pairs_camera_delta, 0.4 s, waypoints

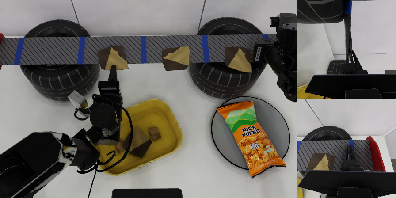R 320 -154 822, 1 -53 85, 100 2 0, 0. L -94 -79 797, 0 -91 42, -1 -41 -91, 0. Camera 851, 0 -42 -91

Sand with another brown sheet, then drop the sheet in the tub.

R: position x=-1 y=+14 z=+18 rotation rx=-3.6 ry=+0.6 rz=-0.3 | L: position x=+40 y=+8 z=+10 rotation rx=+0.1 ry=+0.0 rz=+0.0 grip=-1
